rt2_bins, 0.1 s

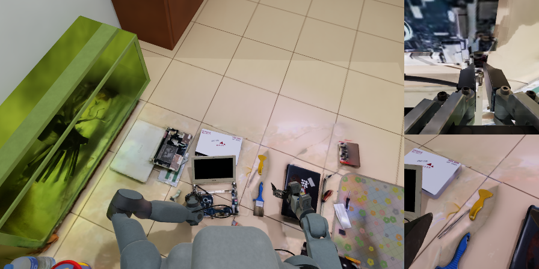R 417 -321 244, 78 23 -58, 28 -96 -2, 101. L 394 121 24, 53 4 -85, -7 100 0, 10. Camera 55 53 1538, 42 2 -91, 3 -100 -1

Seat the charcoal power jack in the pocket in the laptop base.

0 128 128 128 128 128 128 0 128 128 128 128 128 128 192
